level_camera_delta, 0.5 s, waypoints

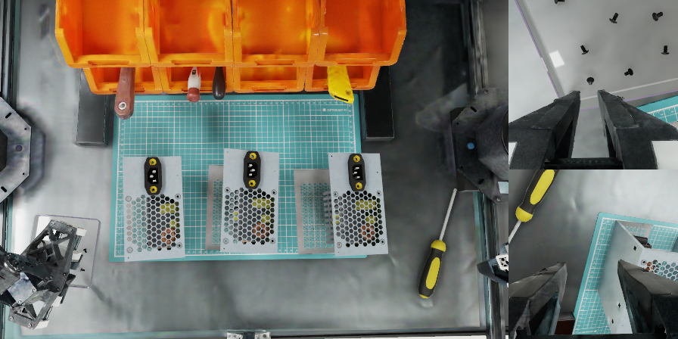R 321 574 -25, -34 93 -16, -89 -37 -26, 39. L -285 759 -46, 3 100 -2, 33 1 94, 13. Camera 806, 2 99 16, 100 -2 0

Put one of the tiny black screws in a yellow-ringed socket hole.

R500500500500500500501 L498530501500501501499
